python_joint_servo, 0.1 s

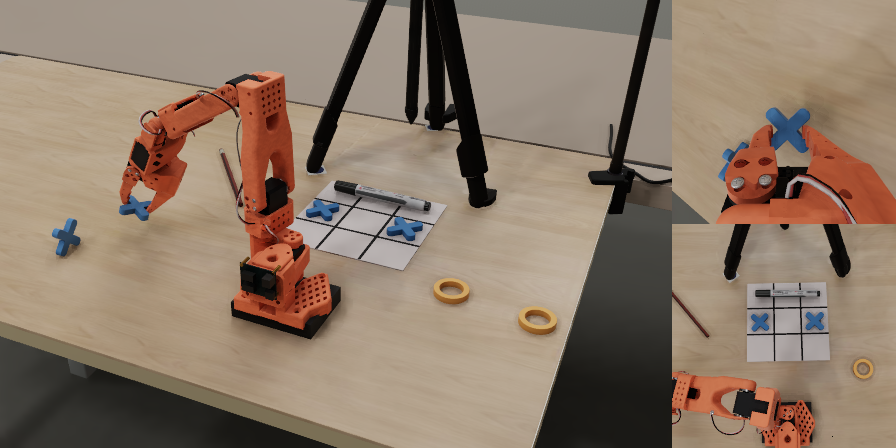R joints -78 3 30 30 32, 49 254 48, 10 47 -88, 32 -85 -42, 24. Camera -677 -368 565, 78 36 -51, 42 -91 0
arm.servo_j([-1.365, 0.044, 0.522, 0.520, 0.552])
arm.gripper.move(0.024)

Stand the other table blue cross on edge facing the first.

arm.servo_j([-1.390, -0.021, 0.654, 0.385, 0.388])
arm.gripper.move(0.013)
